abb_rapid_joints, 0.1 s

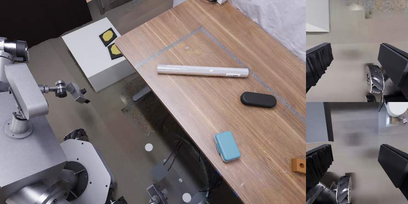R joints 119 -90 -58 -78 11 52 -9, 481 -411 -457, 23 0 -97, -3 -100 0, 72. L joints 69 102 -101 -80 12 44 -17, 401 439 -468, 23 -1 -97, -2 -100 0, 72. Base. Camera 466 -344 890, 22 31 -92, 82 -58 0
T_ROB_R: MoveAbsJ [118.6,-89.7,-57.6,-77.7,10.7,52.4,-8.9], vmax, fine, tool0;
T_ROB_R: g_MoveTo 71.8;
T_ROB_L: MoveAbsJ [69.2,101.6,-101.4,-80.3,12.4,43.6,-17.1], vmax, fine, tool0;
T_ROB_L: g_MoveTo 72.0;
Set_base [0.0,0.0,0.0];

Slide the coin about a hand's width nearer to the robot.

T_ROB_R: MoveAbsJ [118.7,-89.6,-57.6,-77.7,10.7,52.3,-8.9], vmax, fine, tool0;
T_ROB_L: MoveAbsJ [69.1,101.7,-101.4,-80.8,12.7,44.9,-17.1], vmax, fine, tool0;
